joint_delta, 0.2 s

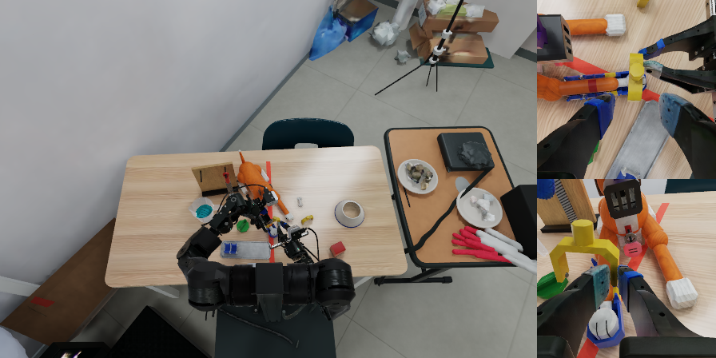R joints -7 9 -27 60 15 7 33, 290 -39 88, 89 42 -15, 39 -90 -20, 6. L joints -35 -25 46 86 -51 -25 69, 293 5 148, 8 -51 -86, -90 -41 16, 35. Camera -122 -6 1276, 46 1 -89, -2 -100 -1

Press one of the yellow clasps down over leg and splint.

R500500500500500500500494 L489523512467509491496491
